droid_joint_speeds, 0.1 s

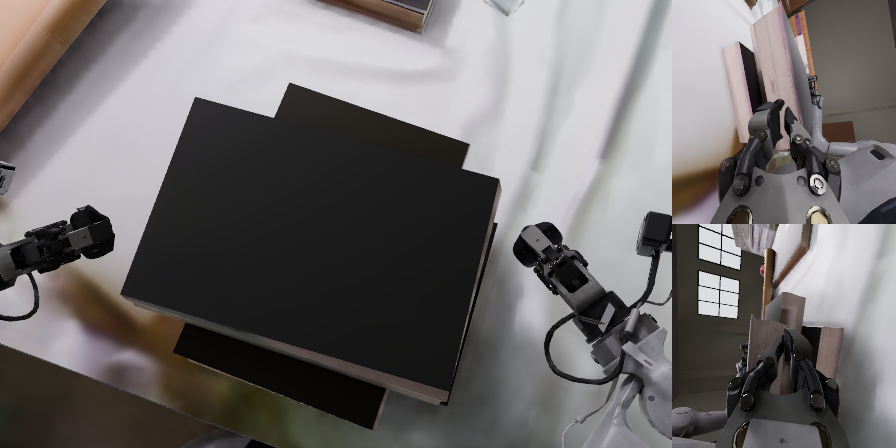R joints -73 -88 107 -89 -20 -6 72, 498 -152 139, 60 77 -21, 12 -35 -93, 0. L joints 108 -70 -123 -99 -19 -22 -73, 324 328 168, 67 -73 -14, -16 -33 93, 0. Camera 247 10 877, 24 8 -97, 33 -94 0

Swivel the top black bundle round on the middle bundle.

[0.25, 0.22, -0.24, 0.60, 0.49, 0.10, -0.01, 1.00, 0.17, 0.36, 0.41, 0.26, -0.52, 0.04, 0.12, 1.00]
